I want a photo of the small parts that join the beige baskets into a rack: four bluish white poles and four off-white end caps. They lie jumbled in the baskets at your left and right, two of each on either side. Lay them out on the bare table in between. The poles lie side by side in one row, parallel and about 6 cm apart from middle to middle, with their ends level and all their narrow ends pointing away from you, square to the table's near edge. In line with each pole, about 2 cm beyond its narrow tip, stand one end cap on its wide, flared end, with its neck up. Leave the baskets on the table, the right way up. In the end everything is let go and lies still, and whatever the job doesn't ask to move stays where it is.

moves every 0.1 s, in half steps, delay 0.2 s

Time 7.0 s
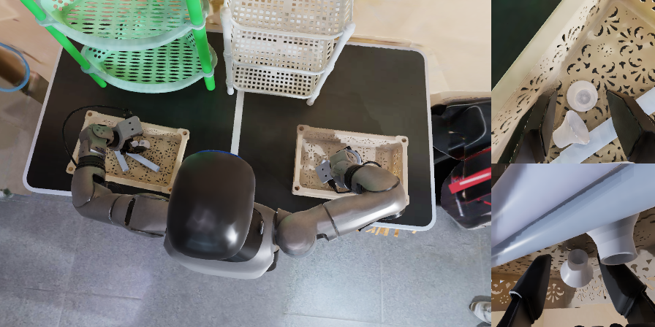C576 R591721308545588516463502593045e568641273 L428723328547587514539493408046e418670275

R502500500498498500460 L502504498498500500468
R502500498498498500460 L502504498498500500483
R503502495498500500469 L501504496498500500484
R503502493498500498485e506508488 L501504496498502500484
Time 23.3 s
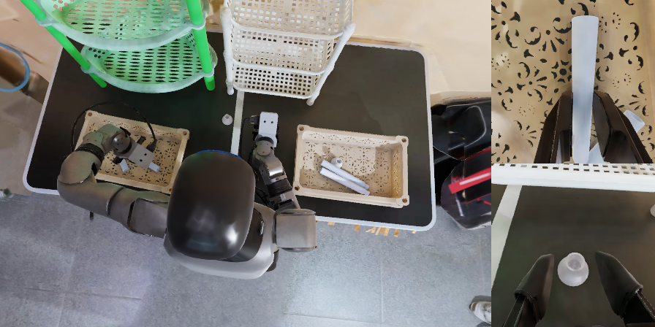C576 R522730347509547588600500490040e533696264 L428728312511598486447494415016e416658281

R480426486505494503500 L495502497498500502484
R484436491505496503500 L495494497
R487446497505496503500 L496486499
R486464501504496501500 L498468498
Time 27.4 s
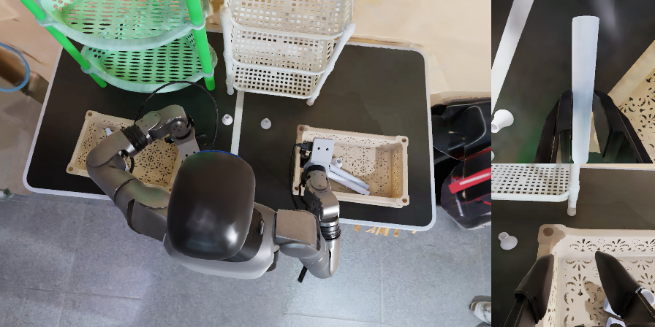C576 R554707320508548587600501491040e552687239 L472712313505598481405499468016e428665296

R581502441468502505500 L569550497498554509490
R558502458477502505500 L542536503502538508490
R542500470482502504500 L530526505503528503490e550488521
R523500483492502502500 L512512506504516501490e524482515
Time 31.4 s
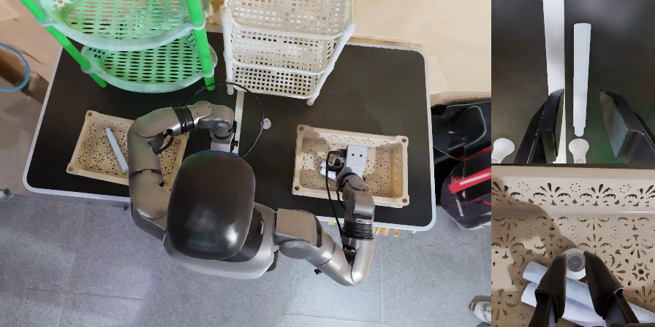C576 R573718310504570572599504490017e562676237 L490717313491598482401493512033e450660310

R504466499 L506496501
R504468499 L506496501
R504472499 L506496501e508482506
R504474499 L506496501e510480506
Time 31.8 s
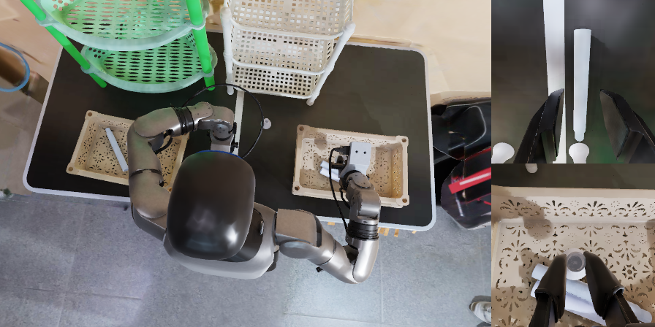C576 R572712310504570572599504490017e564675238 L490717312491598481401493512033e450660310

R504480499 L504498499
R504480499 L503500497
R504478499 L506496501
R504478499 L506496501
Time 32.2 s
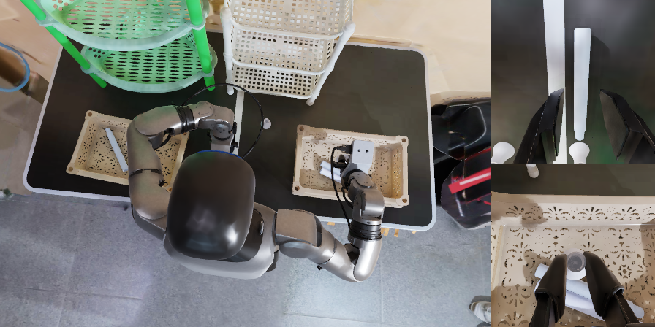C576 R572709310504570572599504490017e565674239 L490717312491598482401493512033e451658310

R504484499e509482496 L506496501
R504490499e509482494 L506496501
R504492501 L506496501
R502496502 L506496501
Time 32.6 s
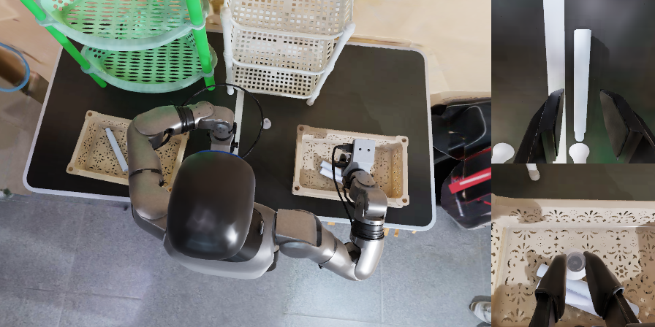C576 R572707309504570572599504491017e565674239 L490717312491598481401493512033e451658310

R504496499 L506496501
R504496499 L504496501
R504496499 L502498502
R504496499
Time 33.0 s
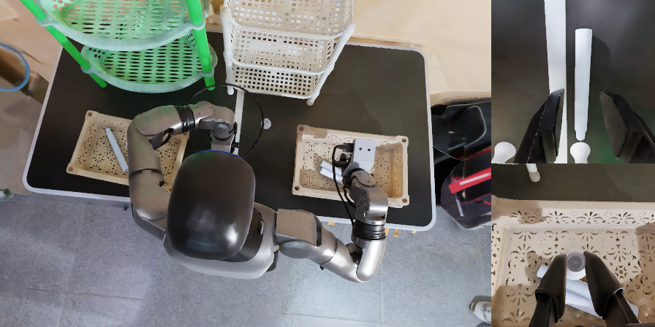C576 R572707310504569572599504491017e566672239 L490717312491598482401493512033e451658311

R504496499
R504496499
R504496499
R504496499
R504496499
R504498499
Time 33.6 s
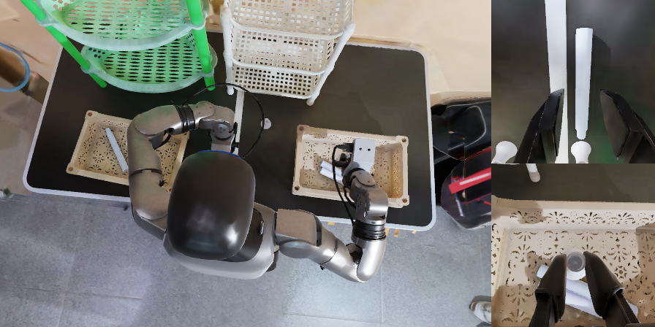C576 R572706310504569572600504491017e566672239 L490717312491598482401493513033e451658311

hold
hold
hold
R493498506502502500490 L500500498496494501500
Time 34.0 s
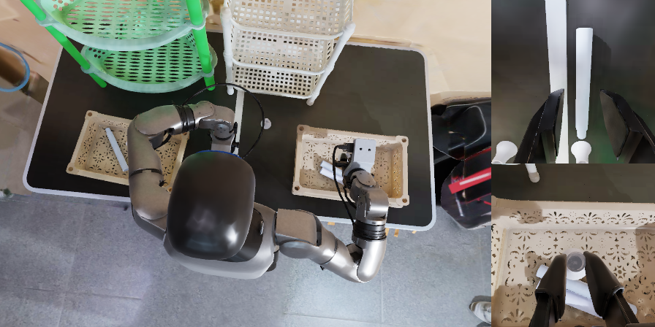C576 R573706310504569572600503491017e566672239 L490717312491598482401493513033e451658311

R486496509504502499490 L498498498494488501500
R460492523508502500490 L493498497486474503500
R442490532508500500490 L489496498478462503500
R411490549511498502490e497526548 L485496497469444501500
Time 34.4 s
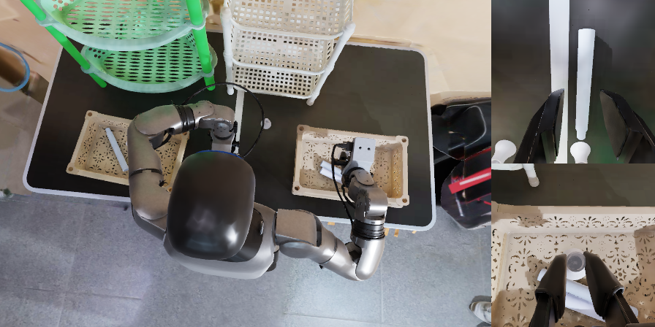C576 R572705311507567574599503489017e565674240 L491716312492598480401494509033e451658311

R394492555510498500490e497522558 L483494498465432498500
R371496566511496502490 L479492499461424492500
R360500569509494504490 L481490498460422488500
R355516568503490503490 L480490501463420484500
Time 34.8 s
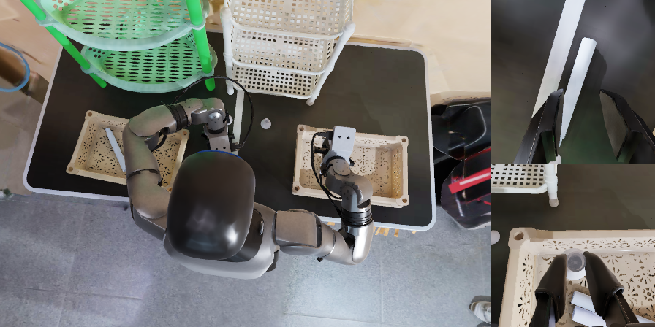C576 R559702322509560579599502488017e564679250 L488716312502592462403492477033e447659309

R355526564498490500490 L482490502467420481500
R360544563493492497490 L480488504472420476500
R366552561492492494490 L482486504475420473500
R379570554488494492490 L479486507481418471500
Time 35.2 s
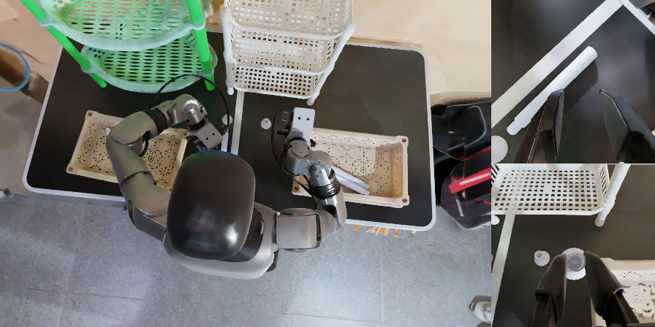C576 R534703335503557582599506492017e555686268 L483714314531582451424490436033e437660304

R391576552486496493490 L477486507485418471500
R411576541486500493490 L474486510489418472505
R428570533488502494490 L472486511494418473505
R452552521493502495490 L470484513498418474500
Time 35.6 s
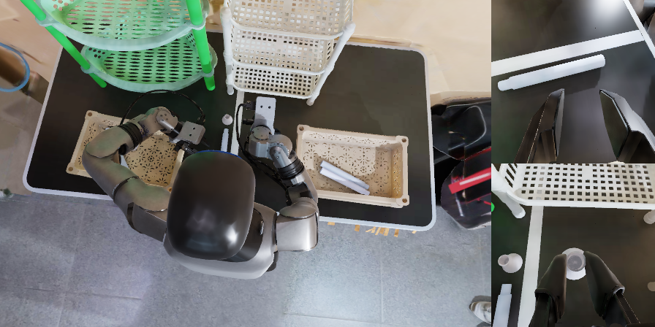C576 R514715344503564577600504492017e540689279 L477713316564569467463490408034e425660295

R465534516495500497490 L466484514501416475500
R476510510 L462484515503416479500
R479494509504494499490 L458486514506416480500
R481486508506494501490 L454488515505414485500
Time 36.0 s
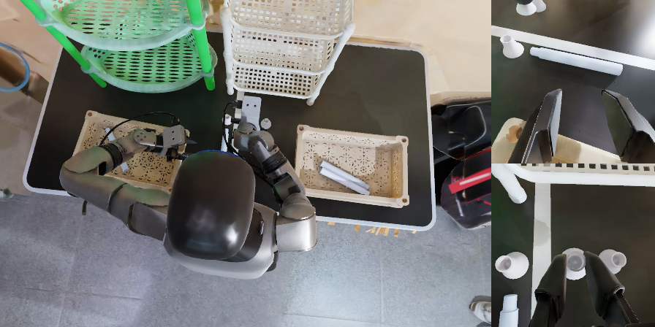C576 R508726346508570571599501488017e533689282 L470712319581559504511491401037e417656285

R481484506506494501490 L447492512504414489500
R483484506506494499490 L441494511501412494500
R481484506506494499490 L438496506500414498500
R481484506506494501490 L433498505494414499500
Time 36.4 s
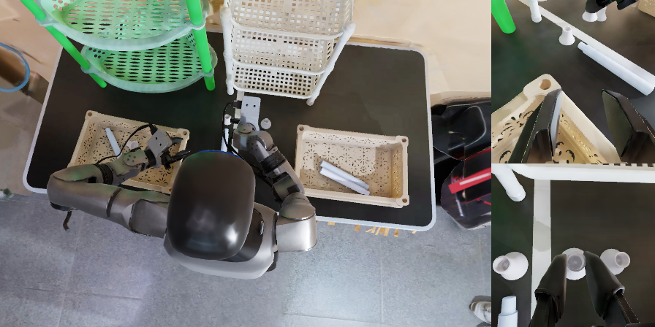C576 R508727347508570571599501488017e532689282 L460710322571552547559492420037e414653278

R481484506506494501490 L431500501490414502500
R481484506506494501490 L428504498484412502505e496500482
R481484506506494501490 L427506494480414501505e496502484
R481484506506494501490 L428502500477418499500
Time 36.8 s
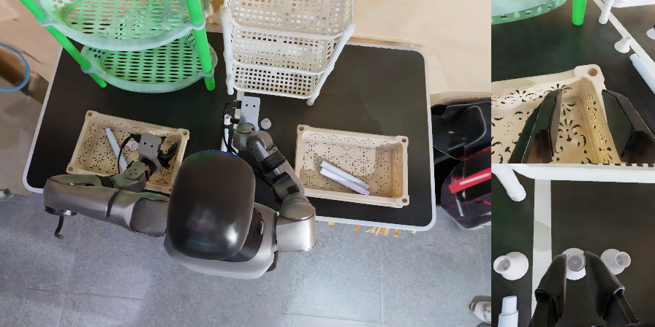C576 R508727347508570571599501488017e532689282 L448709324538552576591491460038e413652276

R481484506504494501490 L433500505476420495500
R481484506504494501490 L436508496472426492500
R481484506504494501490 L439512491471432490500
R481484506506494501490 L446512488473442488500
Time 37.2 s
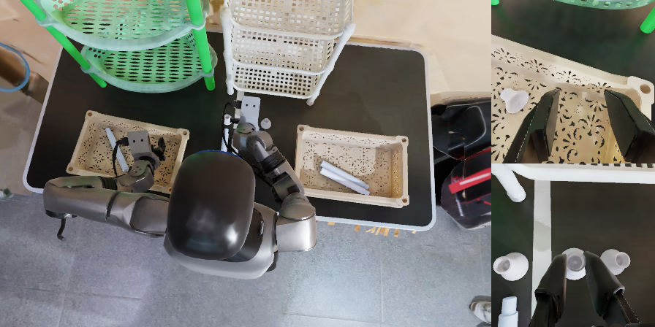C576 R508727347508570571599501488017e532689282 L435709325499561579599487511042e413652275

R481484506506492501490 L450510489475448487500
R484488504504494499490 L456510487476456485500
R489488505504496499490 L460510488478460484500
R488488503 L463492508486462483500
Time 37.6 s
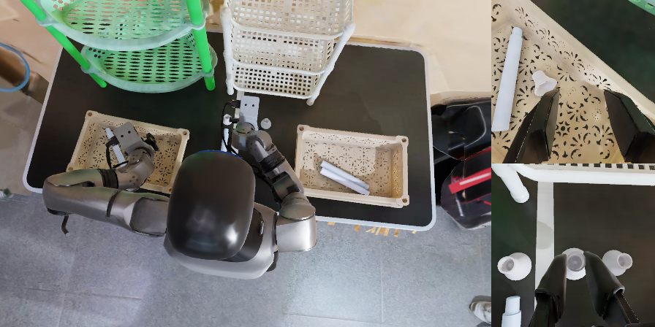C576 R508726347508569572599501488017e532689283 L427711324479573565587484547042e414653275

R488490503 L461462544501466485500
R489490505504496501490 L450474524493464485500
R488490503504496501490 L445490502484462483500e573616496
R489490505 L447500494481464482500
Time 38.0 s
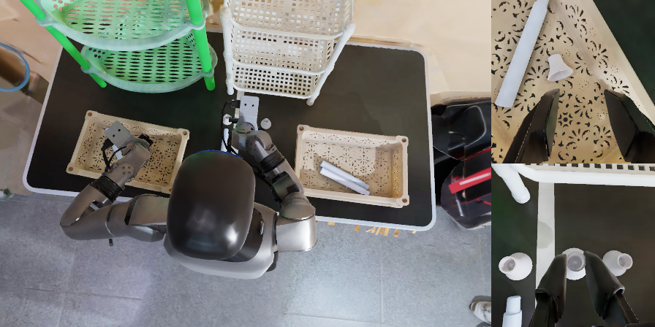C576 R507726347507569572599501489017e532689283 L423714323477584550569478569042e417670263

R489490505 L446502488482468484500
R490490502 L455504482485476489500
R490490502 L467506483488482492500
R488490503 L476504483492492502500
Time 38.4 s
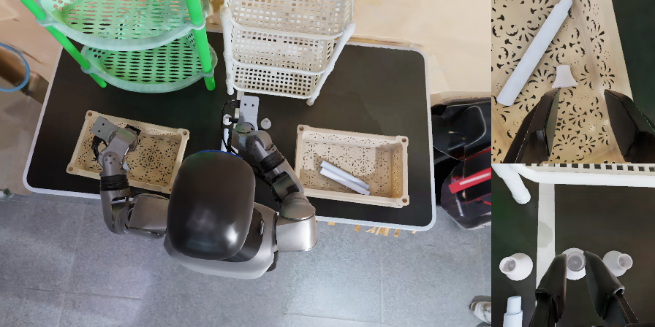C576 R507726347507569572599501489017e532689283 L417714324483590539549473583042e429686266

R488492503 L487502489495498503500
R488492503 L492500492
R488492503 L494502493
R490492502 L494500493
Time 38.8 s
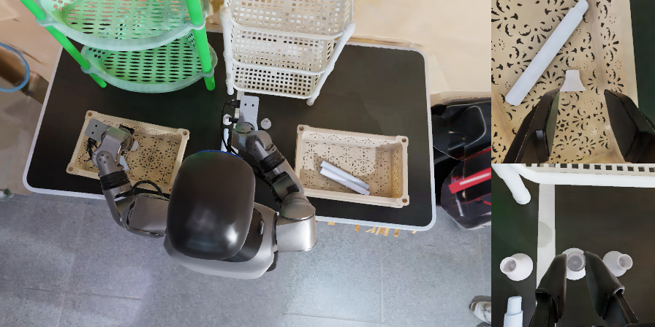C576 R507726347507569572599501489017e532689283 L415714323484592535543475587042e432688269

R490492502 L494500493
R491492504 L495500495
R493492504 L495500495
R493492504 L497500495
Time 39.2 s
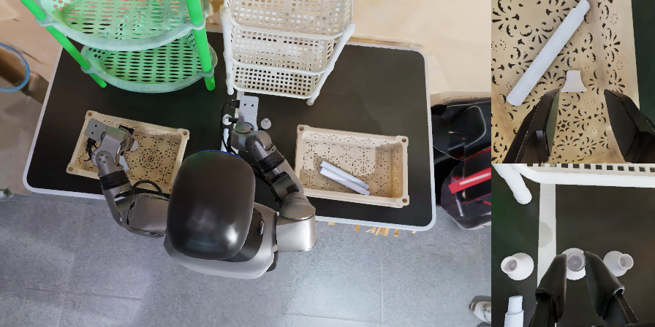C576 R507726347507569572599501489017e532689283 L414714323484592535543475587042e432688269

R492492502 L494500493
R493492504 L496500493
R493492504 L494500493
R493492504 L494500493
R492492502 L494500493
R492492502 L496500493
R493492504 L496500493
R492492502 L497500497
R492492502
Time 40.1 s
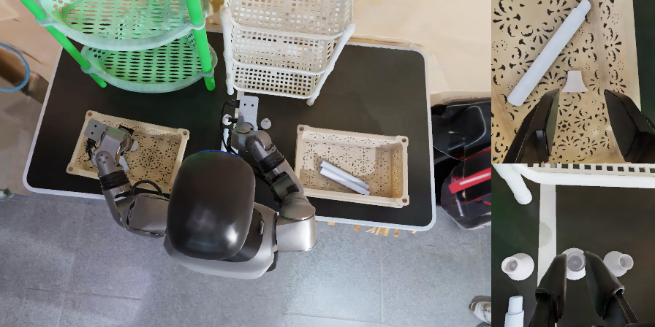C576 R507726347507569572599501489017e532688283 L414714322483592534543475587042e432688269

R492492502 L497500497
R492494502 L497500497
R492494502 L497500497
R493494504 L497500497
R495494503 L497500497
R495496503
R496496501
R496496501
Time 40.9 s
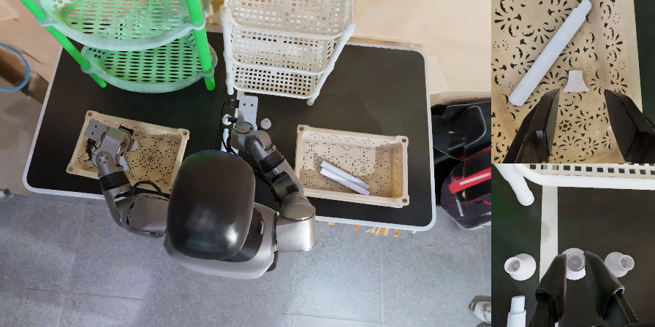C576 R506725347507568573599501489017e532688283 L414714322483592534543476587042e431688269

R496496501
R496496501
R494496501
R496496501
R496496501
R496496501
R496496501
R496502501 L498508502500498500500
R496508499 L497518505500496500500
R498520498500498500490 L494540510500494500500
R499532496 L493556514502492498500
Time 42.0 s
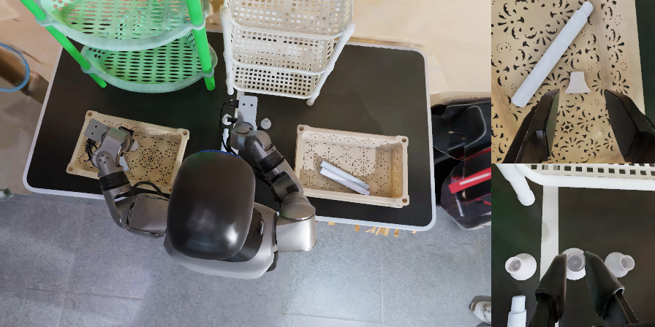C576 R506725347506568573600501490017e532689283 L413715322481592534544477587042e431688269

R499534496 L492558512500494498500
R502530498 L492554510
R500520500 L495538507e516508509
R500514500 L499526504e518510508
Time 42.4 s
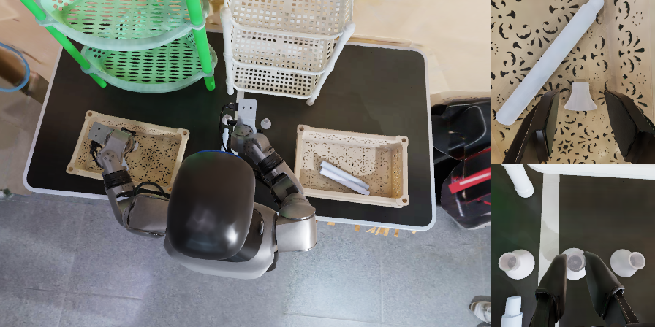C576 R506730347506568573600501491017e532689282 L412723323480592533541477588042e433688269

R500508498 L500510502
R500504498
R500504498500500500525 L502502502502500500460
R500502498500498500525 L505502503502500500460
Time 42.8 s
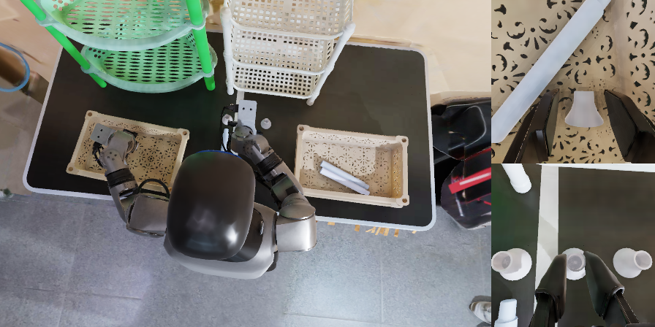C576 R506731347506568573600501491017e531689281 L411727324480592532540478589042e435689270

R500502498500498500519 L505502503502500498471
R500502498 L504502501502500498482
R499498496 L504500501502500498482
R499492494 L504500501502500498482
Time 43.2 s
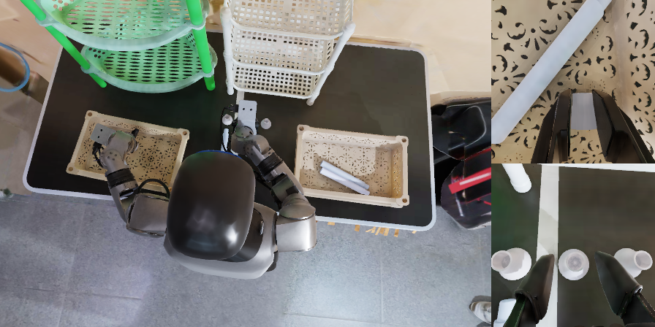C576 R506732347506568573600501491039e532689281 L411727324480592533541478589019e435689270

R497476488 L504494501
R499462486 L502486502
R499450488 L505466503
R500442490 L505450503e508500517
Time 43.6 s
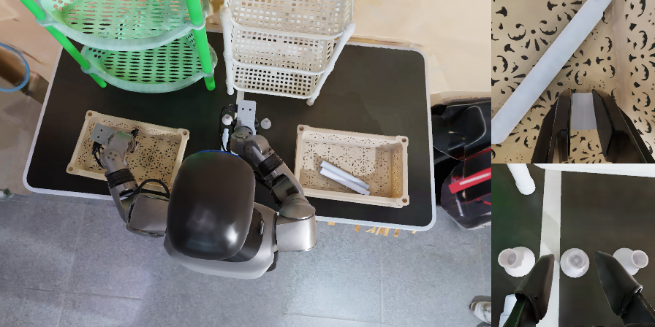C576 R505730347505567574600501492039e532689281 L411727324479592533541477588019e435689270

R501456494 L505448505e509500521
R498470498 L503460503
R500484500 L502470502
R498488500 L505476503
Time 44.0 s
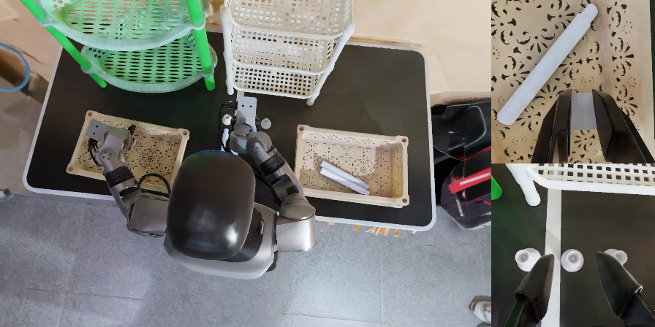C576 R506721345505568574600501492039e532689282 L411719324480592533540477589019e435689272

R498490500 L505478505
R498492500 L505484505
R498494500e487502499 L505484505
R498496500e487502497 L509486504
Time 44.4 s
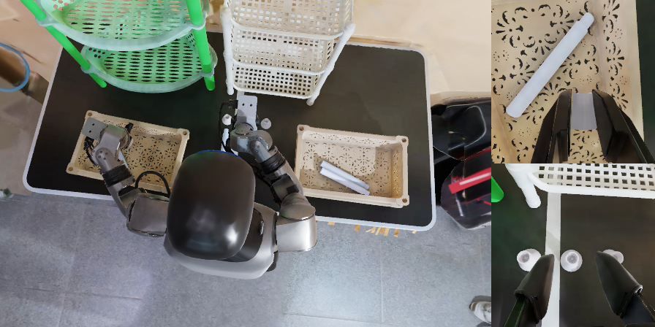C576 R506719345505568573600501492039e531689282 L411715324479592533540477589019e434689273

L507486505
L511492504
L509498504
L505498503
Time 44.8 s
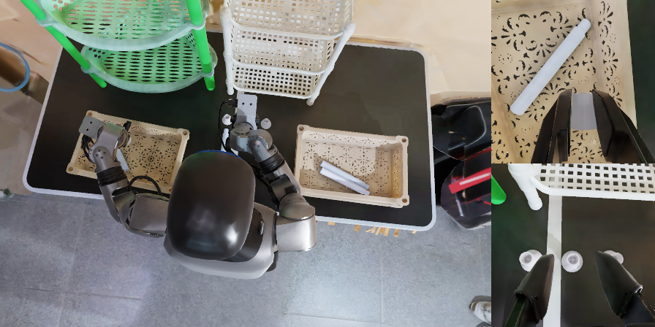C576 R505718345505568574600501492039e530689282 L411713324479592533541477589019e430686271

L502500502
L502500502
hold
hold
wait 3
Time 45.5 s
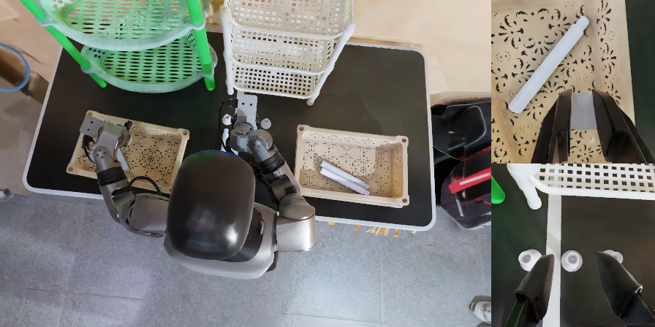C576 R506718345505568573600501492039e530689282 L411713324480592533541477588019e430686271

hold
R505494497502494502500 L507496505503502505490
R511490493505488503500 L514492507505502513490
R528478479506472507500 L533484517511508530490
